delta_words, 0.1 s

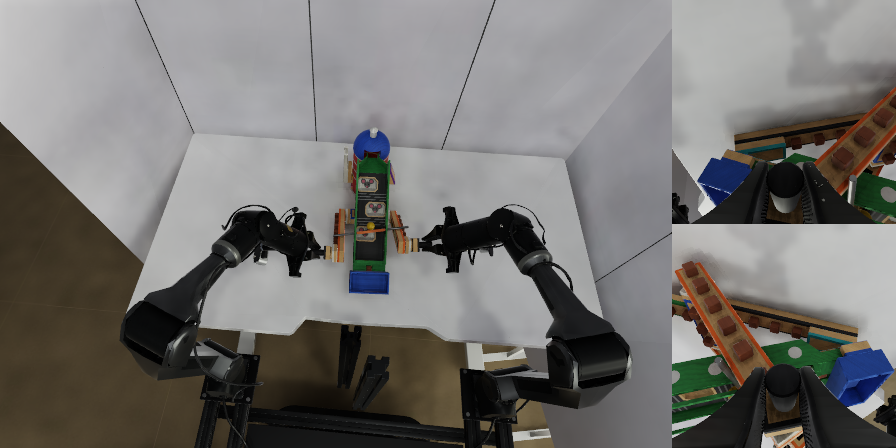R 220 833 417, -50 83 25, -1 28 -96, 18. L -47 857 409, 48 87 16, 6 -21 98, 17. Camera 993, 1 87 49, 100 -1 0

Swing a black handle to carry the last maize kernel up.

R right 3 up 9 away 7 tipaway 2 cw 1 close 18 L right 2 up 11 away 7 tipaway 2 ccw 1 tipright 1 close 17
